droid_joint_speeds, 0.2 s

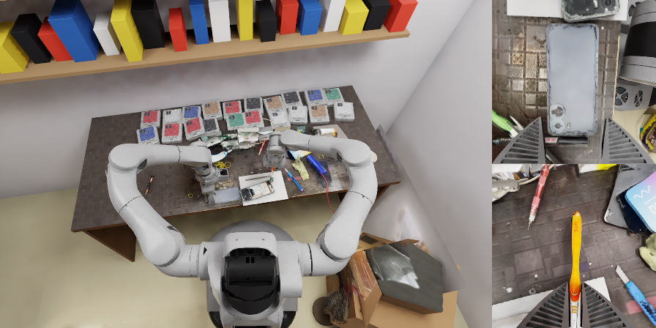R joints 28 -35 -120 -94 160 -19 -57, 562 -118 51, 23 -2 -97, -10 -100 0, 13. L joints -40 43 131 -116 -71 58 -19, 420 187 34, 0 0 -100, -98 -20 0, 79. Camera -174 -2 1274, 53 1 -85, -1 -100 -2

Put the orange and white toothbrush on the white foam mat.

[0.22, -0.40, -0.21, -0.66, -0.32, -0.10, 0.16, 1.00, 0.00, 0.00, 0.00, 0.00, 0.00, 0.00, 0.00, 0.33]
